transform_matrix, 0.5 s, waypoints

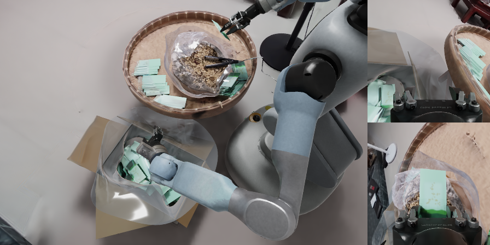R 459 -13 620, 40 62 -67, -9 -70 -71, 52. L 345 529 469, 75 -24 -62, 8 -89 45, 68. Camera -78 682 1406, 35 -29 -89, -65 -76 -1
right matrix: 0.910 -0.093 0.403 0.459 -0.347 -0.702 0.622 -0.013 0.225 -0.706 -0.671 0.620; gripper: 0.052
left matrix: 0.658 0.077 0.749 0.345 0.383 -0.891 -0.245 0.529 0.648 0.448 -0.616 0.469; gripper: 0.068

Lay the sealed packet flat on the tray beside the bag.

right matrix: 0.755 -0.561 0.340 0.568 -0.633 -0.757 0.158 -0.079 0.168 -0.335 -0.927 0.587; gripper: 0.046
left matrix: 0.822 0.320 0.471 0.383 0.308 -0.946 0.104 0.572 0.478 0.059 -0.876 0.328
